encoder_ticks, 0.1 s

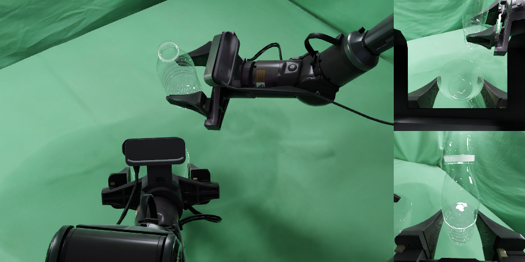R joints 28 106 -47 -14 -39 -16, 415 -34 146, 76 58 -27, 64 -66 38, 60. L joints -40 94 -26 -16 -36 6, 309 75 90, 75 -43 -49, -50 -87 -1, 88. Camera -192 350 810, 56 -38 -74, -56 -83 0
2363,3259,1508,1889,1600,1867,60,1590,3118,1751,1867,1643,2122,88

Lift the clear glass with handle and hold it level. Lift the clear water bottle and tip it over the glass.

2363,3317,1525,1906,1503,1986,19,1594,3157,1770,1893,1573,2096,47
